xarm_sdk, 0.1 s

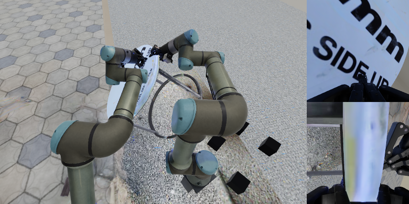R 652 -352 729, 68 32 -66, 35 65 67, 47. L 679 -302 721, 22 -82 -53, 85 -11 52, 1. Camera -69 118 1321, 53 -34 -77, -54 -84 0
right.set_servo_cartesian([652.5, -351.5, 728.5, 134.5, 19.5, 133.0])
right.set_gripper_position(455)
left.set_servo_cartesian([679.3, -302.2, 720.6, 136.0, 42.0, 49.7])
left.set_gripper_position(7)

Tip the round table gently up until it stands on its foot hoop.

right.set_servo_cartesian([651.2, -355.9, 727.5, 134.6, 19.4, 132.9])
right.set_gripper_position(313)
left.set_servo_cartesian([679.5, -302.4, 719.5, 136.1, 41.9, 49.8])
left.set_gripper_position(4)
